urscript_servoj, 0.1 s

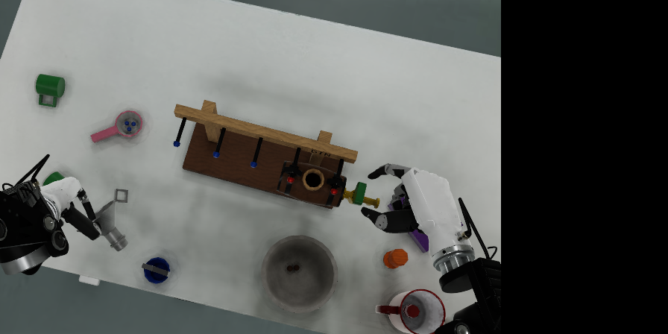R joints 47 -47 7 97 -66 -25 -11, 412 -125 139, -3 93 -37, 100 5 6, 44, tips -57 128 164, -65 192 181, -59 123 127, -78 125 114, -99 131 105. L joints -117 35 65 -125 -6 33 23, 262 264 110, -11 -54 -84, 58 65 -50, 0, tips 5 128 195, 8 163 198, 20 129 150, 41 136 144, 62 141 138. Camera 199 -2 1002, 23 7 -97, 28 -96 0
servoj([0.8286, -0.8172, 0.1163, 1.6917, -1.1464, -0.4288, -0.1862]) # right
rq_move(91) # right
set_thumb([-0.057, 0.128, 0.164]) # right
set_index([-0.065, 0.192, 0.181]) # right
set_middle([-0.059, 0.123, 0.127]) # right
set_ring([-0.078, 0.125, 0.114]) # right
set_little([-0.099, 0.131, 0.105]) # right
servoj([-2.0336, 0.6135, 1.1320, -2.1740, -0.1118, 0.5786, 0.4012]) # left
rq_move(253) # left
set_thumb([0.005, 0.128, 0.195]) # left
set_index([0.008, 0.163, 0.198]) # left
set_middle([0.020, 0.129, 0.150]) # left
set_ring([0.041, 0.136, 0.144]) # left
set_little([0.062, 0.141, 0.138]) # left

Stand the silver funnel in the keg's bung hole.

servoj([0.8034, -0.8732, 0.1542, 1.6980, -1.1359, -0.3911, -0.1451]) # right
rq_move(65) # right
set_thumb([-0.057, 0.129, 0.164]) # right
set_index([-0.065, 0.191, 0.181]) # right
servoj([-2.1141, 0.7014, 1.2423, -2.2373, 0.1292, 0.5424, 0.2356]) # left
rq_move(255) # left
